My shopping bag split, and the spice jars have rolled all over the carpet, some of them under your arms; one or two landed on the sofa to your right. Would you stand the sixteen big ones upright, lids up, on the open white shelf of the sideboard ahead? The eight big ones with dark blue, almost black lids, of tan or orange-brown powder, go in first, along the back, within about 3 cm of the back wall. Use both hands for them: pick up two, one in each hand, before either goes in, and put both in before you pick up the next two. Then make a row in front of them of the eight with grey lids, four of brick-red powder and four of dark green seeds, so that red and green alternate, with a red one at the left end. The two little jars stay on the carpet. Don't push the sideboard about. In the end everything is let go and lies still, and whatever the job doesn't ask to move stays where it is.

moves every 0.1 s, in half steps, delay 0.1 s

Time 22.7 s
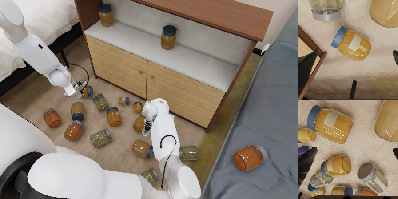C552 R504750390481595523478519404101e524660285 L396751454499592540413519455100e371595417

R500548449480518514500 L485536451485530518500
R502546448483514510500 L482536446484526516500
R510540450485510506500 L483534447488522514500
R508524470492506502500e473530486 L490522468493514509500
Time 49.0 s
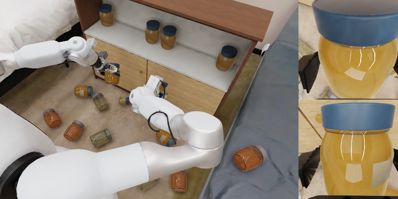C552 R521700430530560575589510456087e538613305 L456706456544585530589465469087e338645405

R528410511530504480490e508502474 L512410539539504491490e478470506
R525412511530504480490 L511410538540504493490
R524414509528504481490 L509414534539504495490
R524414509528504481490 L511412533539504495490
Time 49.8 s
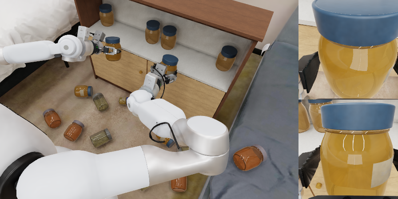C552 R531664435545515588589502454087e538613302 L460671472550554568586483451087e334639406

R530468538520504486490 L521444539530500499490
R533488548518504487490 L527464549528498500490e530518503
R533494555516504488490 L531476560531498500490e537524504
R530502559513504490490e477550539 L534496561525498499490
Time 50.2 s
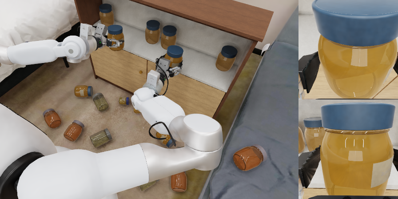C552 R539658444549498587587500451087e536618307 L465662482550537579585494448087e339640408

R527504561511502491490e477556535 L531506563519496500490
R530514559505502497490 L531508563513496502490
R532518558 L534502566509498499490
R531508560 L535502567506498499490
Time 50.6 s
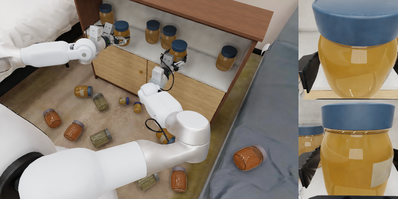C552 R545659456549492587587499450087e532625314 L472664494549529582586499449087e348642409

R531504560e473538533 L534502568
R531504560e470542532 L533502567
R534510557 L533498567e559506505
R531514556 L532500569e562504503
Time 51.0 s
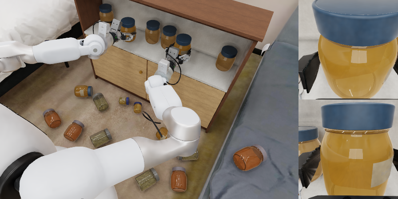C552 R552659468549492587587499450087e527630321 L479666506549528582586501449087e358642411

R527508556 L531502563
R514504536 L517496544
R511504526 L514492536
R509506527e476522522 L519496535
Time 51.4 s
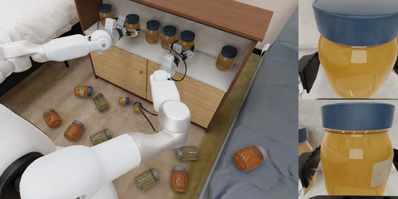C552 R556660476549492587587499450087e522633327 L484667516549529583586500449087e368642411

R509504518e480522514 L513496525
R504508511 L506496518
R504512514 L507498516
R504512514 L510500517
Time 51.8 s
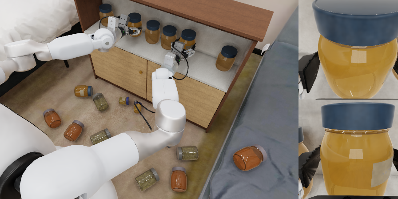C552 R558661479550492587587498450087e519635330 L486668520548529583586500450087e372641411

R503512512 L509502515
R500510507 L506498510
R500510504 L502502508
R500512504 L504502507
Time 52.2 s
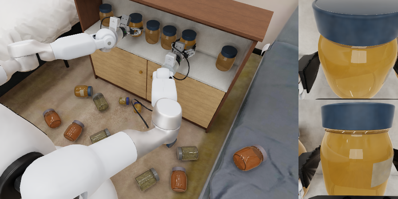C552 R559663481549492587587498450087e516637332 L487670522548529583586500450087e375641411

R500512504 L503504505
R499512505 L505506504
R498512504 L505510504
R497512502e488520503 L502508503
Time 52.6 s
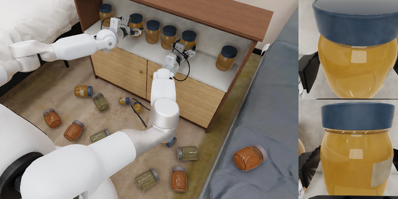C552 R560665482550492586587498450087e515638333 L488672523548528583586500450087e376641411

R498508501e491516501
R499508498
R497504499
hold
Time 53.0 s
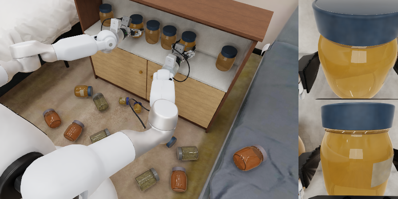C552 R560666482550492586587499450087e514640333 L488672523548528583586500450087e377642411

hold
hold
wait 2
R500502500502500499514 L500500500500500500514
R500500500502500499510 L500500500500500500510
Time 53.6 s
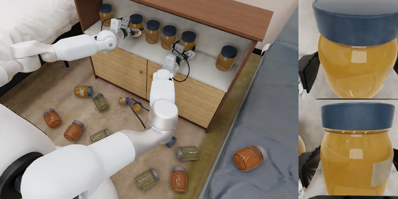C552 R560665482550491586587499450088e514640334 L488672523548528583586500450087e377642411

R498504501500500500507 L499502498500500500507
R500506500 L499506498
R500504500 L499506498
R502504499 L497506499
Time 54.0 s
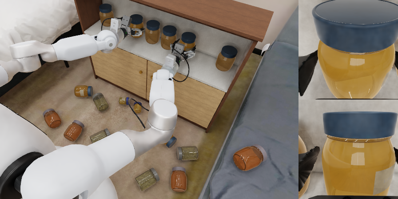C552 R559665482550491586587499450096e513640334 L488671523548527583586500450095e376642411

R501504497 L497506499
R493502484 L488500484
R483500471 L482494469
R475500454 L476490452
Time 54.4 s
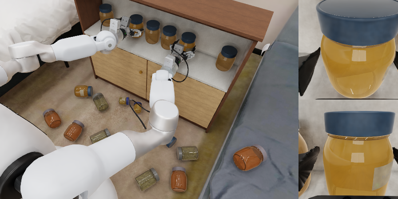C552 R557665479550491586586499450096e516639331 L486671520548528583587500450095e372642411

R473500444 L471486440
R471500440 L470486434
R470500439 L470484434
R469498440499500505500e534506440 L471486436502504503500
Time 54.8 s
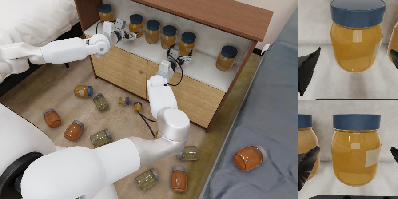C552 R551665468550491586586499450096e524639321 L479668509548528584587500450095e361644410

R470500439498500508500e531508439 L469486437505504509500
R472500437498502515506 L469486437507506512506e449508489
R473502439496502521506 L472486433509508515506e451508488
R470498441495502526500 L465490437510506517505
